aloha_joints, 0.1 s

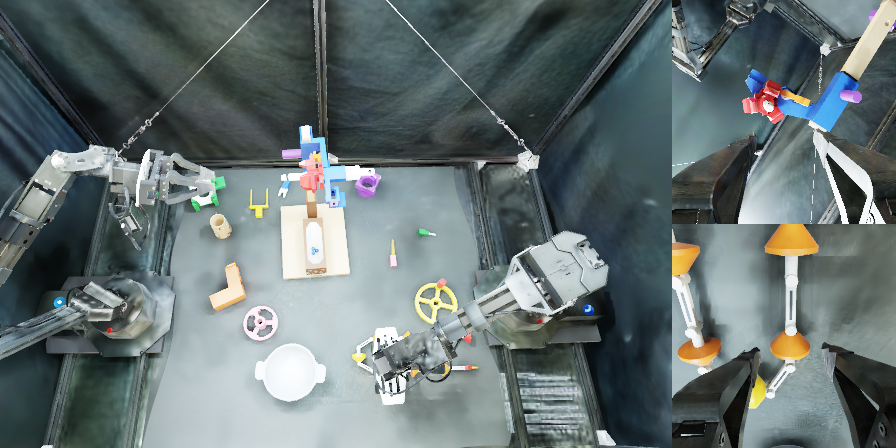R joints 22 13 23 0 53 -158, -144 -126 28, 0 0 -100, -100 -3 0, 46. L joints 63 -40 30 -61 67 -148, 142 202 394, 3 -93 -37, 81 24 -54, 44. Camera -251 -6 1043, 43 -2 -90, -2 -100 2
[1.096, -0.697, 0.523, -1.058, 1.168, -2.577, 0.73, 0.388, 0.236, 0.398, 0.001, 0.917, -2.760, 0.76]

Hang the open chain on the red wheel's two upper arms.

[1.096, -0.697, 0.523, -1.058, 1.168, -2.577, 0.74, 0.387, 0.249, 0.409, 0.002, 0.893, -2.762, 0.77]
